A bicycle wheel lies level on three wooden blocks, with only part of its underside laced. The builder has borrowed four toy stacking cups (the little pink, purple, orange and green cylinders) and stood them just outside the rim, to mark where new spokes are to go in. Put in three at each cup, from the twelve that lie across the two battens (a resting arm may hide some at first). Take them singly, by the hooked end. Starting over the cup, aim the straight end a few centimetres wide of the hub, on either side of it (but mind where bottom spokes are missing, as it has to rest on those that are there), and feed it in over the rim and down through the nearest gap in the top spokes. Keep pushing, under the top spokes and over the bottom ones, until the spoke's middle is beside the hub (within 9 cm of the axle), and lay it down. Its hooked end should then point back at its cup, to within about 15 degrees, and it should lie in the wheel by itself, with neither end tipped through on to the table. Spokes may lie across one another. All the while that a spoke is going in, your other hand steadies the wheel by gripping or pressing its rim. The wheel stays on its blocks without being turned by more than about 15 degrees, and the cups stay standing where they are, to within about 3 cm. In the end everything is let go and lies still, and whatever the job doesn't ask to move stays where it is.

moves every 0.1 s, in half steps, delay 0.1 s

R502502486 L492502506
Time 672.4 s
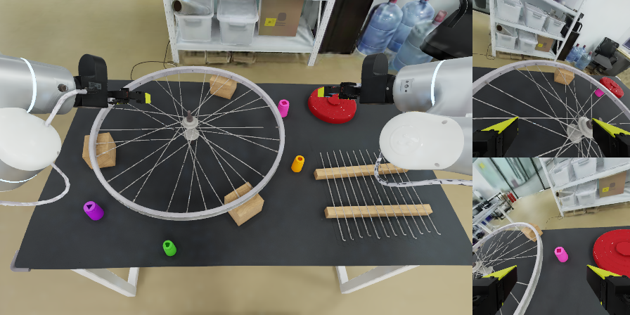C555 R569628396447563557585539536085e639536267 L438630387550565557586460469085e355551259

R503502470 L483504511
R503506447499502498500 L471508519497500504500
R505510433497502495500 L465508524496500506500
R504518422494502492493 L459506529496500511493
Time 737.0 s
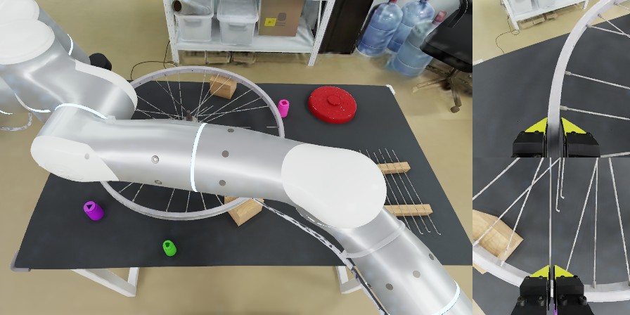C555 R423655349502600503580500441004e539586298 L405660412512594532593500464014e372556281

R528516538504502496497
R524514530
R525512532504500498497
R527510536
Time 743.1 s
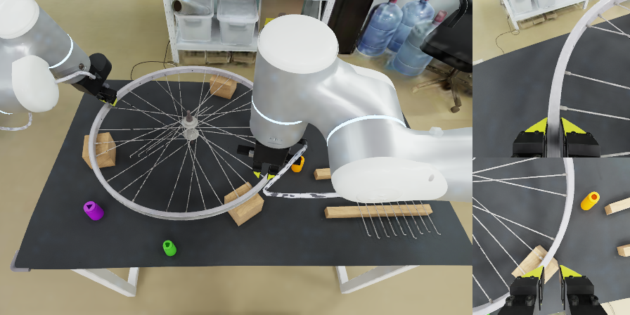C555 R525641335500600508599501484020e646575292 L405660412512594532593500464014e372556281

R573524475501490497500
R571522476502490499500
R572522478500492500500
R573522477499492498500
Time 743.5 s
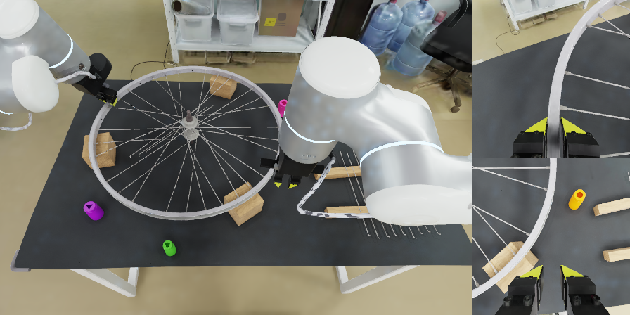C555 R538645331500600509600501492020e658576282 L405660412512594532593500464014e372556281

R572522478501492497500
R571522476502492499500
R573524475502494499500
R575524476499494498500
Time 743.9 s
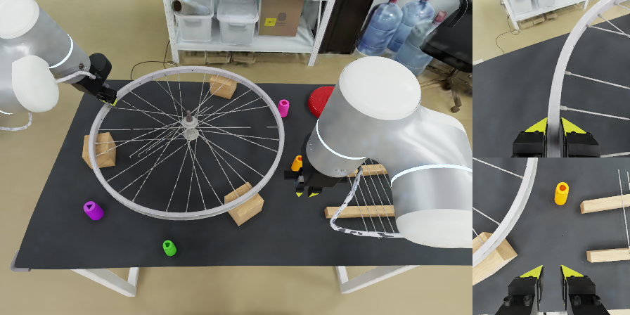C555 R551648327499599510600501499020e668575270 L405660412512594532593500464014e372556281

R573524475499494498500
R571522476501496497505e535476418
R573524475501496497505e531472413
R575524476
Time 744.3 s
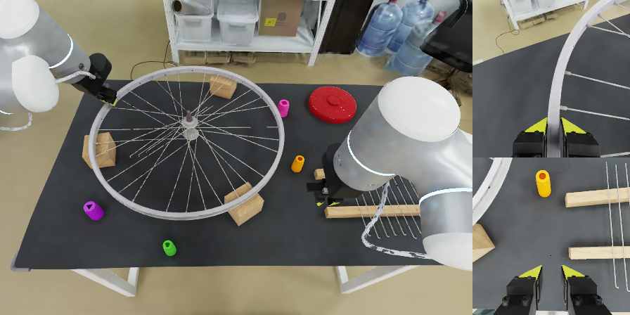C555 R563652324498599511600501505025e675572255 L405660412512594532593500464014e372556281

R577526475499500498500
R576524473499498498500
R576526473
R574526474
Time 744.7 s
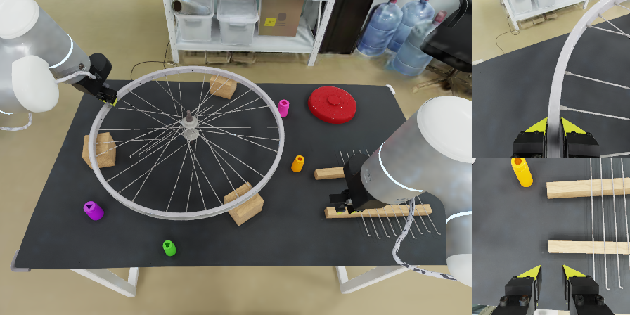C555 R576656320498599511600501508025e678566238 L405660412512594532593500464014e372556281

R568526475
R548520480498502496500
R541518484e497484462
R533516486e497486466
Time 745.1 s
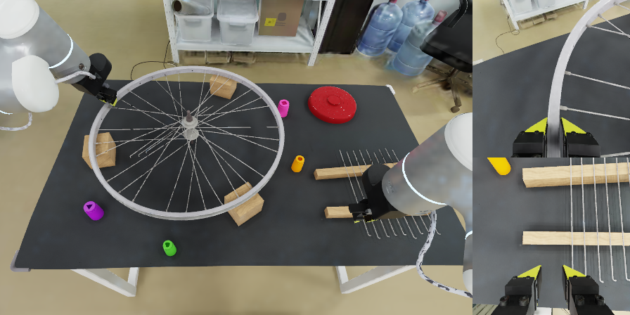C555 R586659317499599511600500508025e677560227 L405660412512594532593500464014e372556281

R530516485
R527514487
R522510491
R514508493
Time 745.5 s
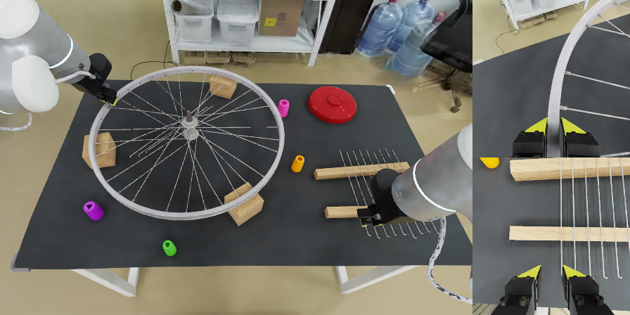C555 R591662315499599511600500507025e676557222 L405660412512594532593500464014e372556281

R511506495
R510506493
R512506492
R513506494
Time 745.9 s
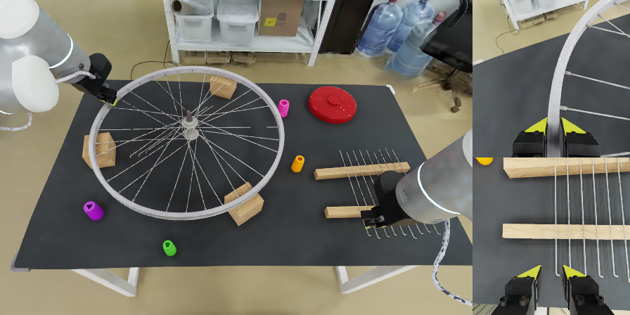C555 R593663315499599511600500507025e675555220 L405660412512594532593500464014e372556281

R513506494
R506506495
R503504496e505508497
Re506510499
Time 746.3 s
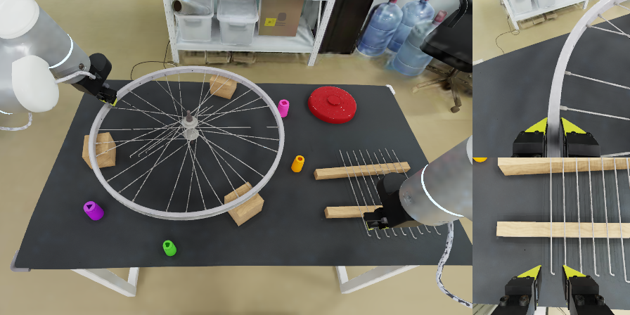C555 R595663314500599511600499507025e674554218 L405660412512594532593500464014e372556281

R496502497
hold
hold
R499516503498500501486
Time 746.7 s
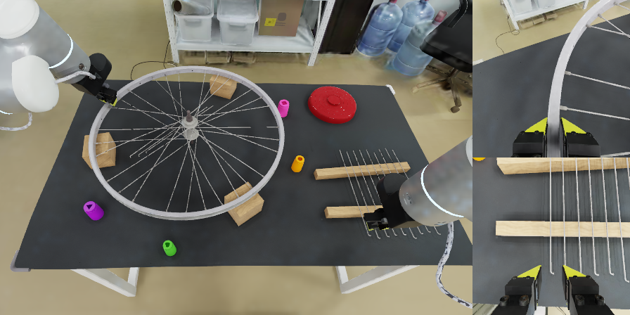C555 R595663314499599511600500507025e675555219 L405660412512594532593500464014e372556281

R501530506500500500486
R498532505498500501492
R497530499
R496522502
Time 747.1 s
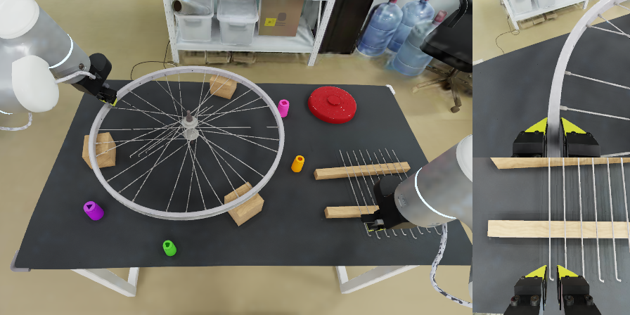C555 R595668315500599511600499507012e678559222 L405660412512594532593500464014e372556281

R498520501
R500516500
R500514500
R500514500
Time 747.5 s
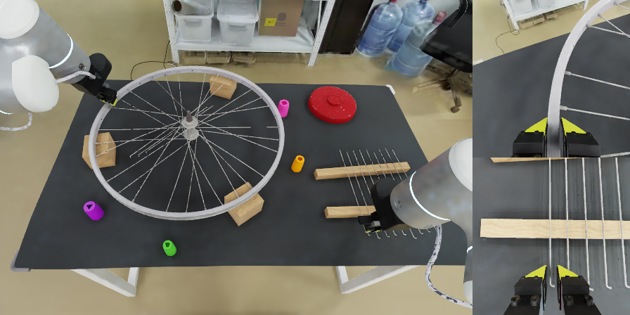C555 R595672315500599510600500507012e679562223 L405660412512594532593500464014e372556281

R497510499
R497508499
R498502501501500502489e507514496
R500498500500500500488e506510495
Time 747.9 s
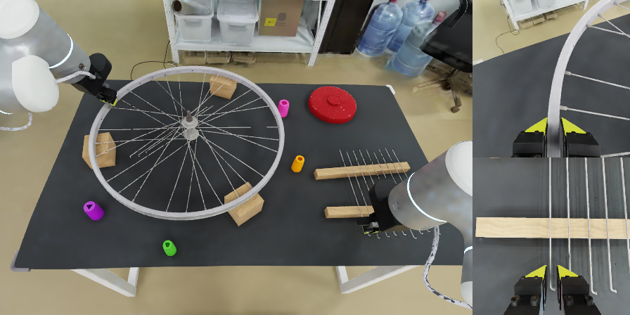C555 R595673315499599511600500507004e680564224 L405660412512594532593500464014e372556281

hold
hold
hold
hold
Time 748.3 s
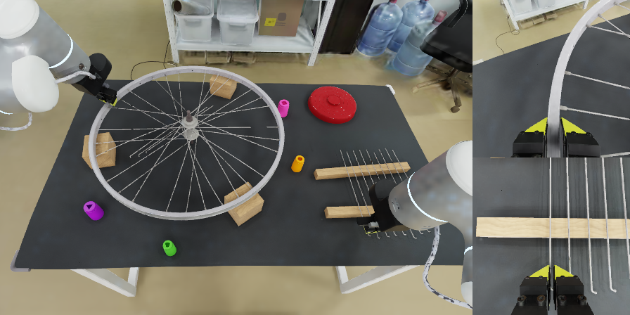C555 R595673315499599510600500507004e680564223 L405660412512594532593500464014e372556281

R500484500
R500472500
R495454503
R489446501
R456430497
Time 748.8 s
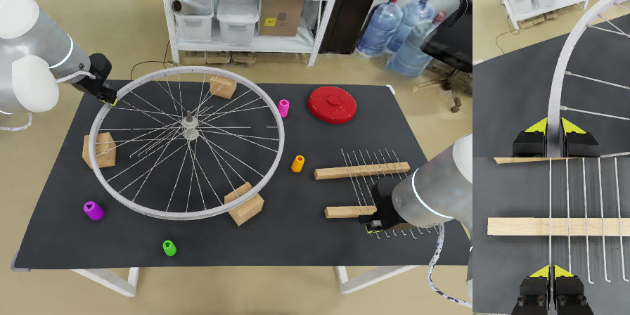C555 R593667314499600508600501506004e679562223 L405660412512594532593500464014e372556281

R426418494
R401410493506494499497
R392410493507494501497
R389410492504494500497
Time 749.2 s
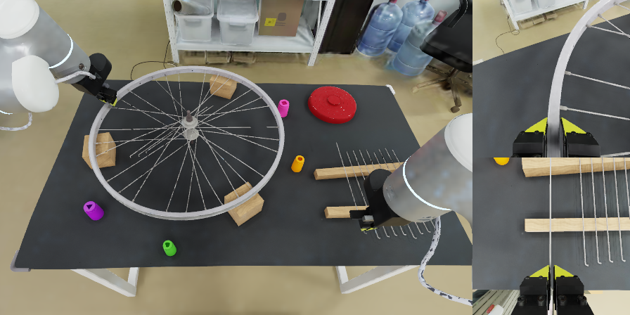C555 R579653310501600508600499504004e678562231 L405660412512594532593500464014e372556281

R389412492504494500497e489532613
R395424496505494502497
R408442494504494503497
R423458493
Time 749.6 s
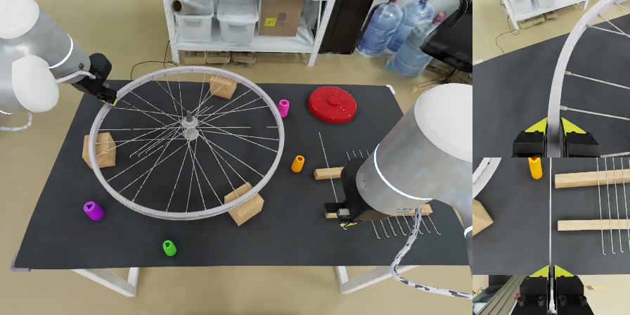C555 R562640308502600508600498504004e675567249 L405660412512594532593500464014e372556281

R425478493502496499497
R422492487
R420500484499496498497
R423502485496496497497
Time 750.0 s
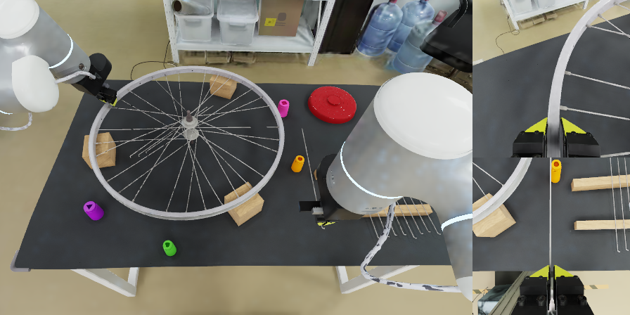C555 R548637306503600508600497503004e668568265 L405660412512594532593500464014e372556281

R421504485
R421504485499498498497
R425506484498498496497
R425504484
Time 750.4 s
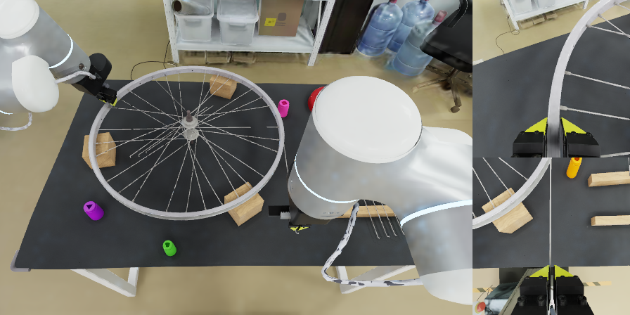C555 R534638303505600507600495502004e656569280 L405660412512594532593500464014e372556281

R423504485498498496497
R425504484
R423504485
R426506485496498497497
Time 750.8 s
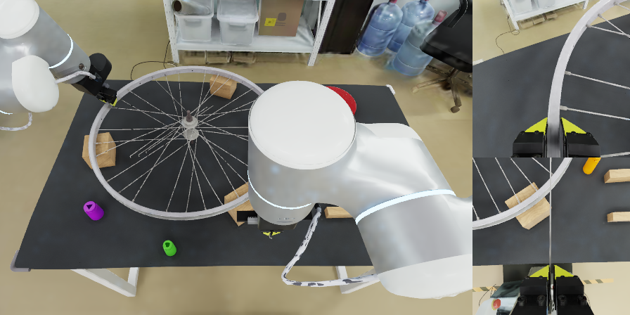C555 R520639300506600506600494502004e642569292 L405660412512594532593500464014e372556281

R428506485
R426506485
R425506484499498498497
R425506484498500496497
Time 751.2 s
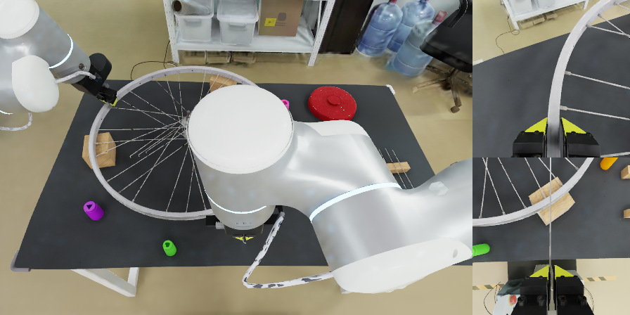C555 R506640298507600504600493502004e628568300 L405660412512594532593500464014e372556281

R425504484
R425504484
R427506483499498498497
R427506483
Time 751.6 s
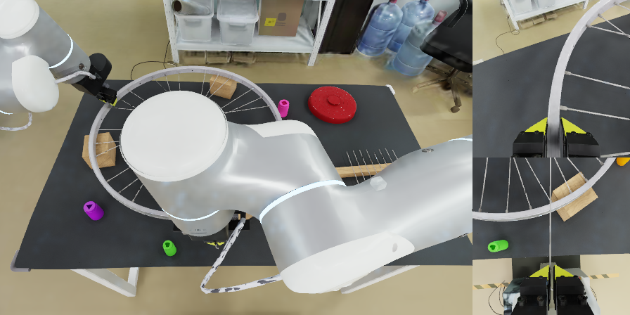C555 R493640295509600503600491501004e613568305 L405660412512594532593500464014e372556281

R426506485499500498497
R426506485
R423508485
R427512483499498498497
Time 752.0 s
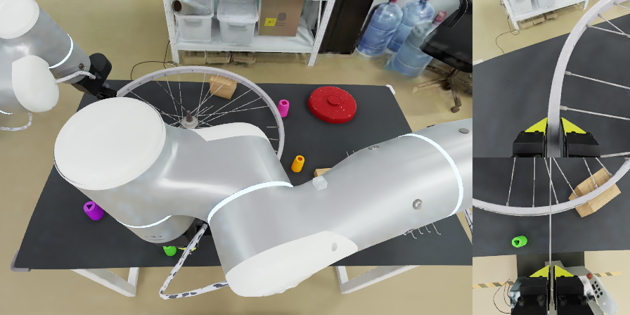C555 R479641292509600503600491501004e599567307 L405660412512594532593500464014e372556281

R452510488
R460512491
R461512493
R462514492
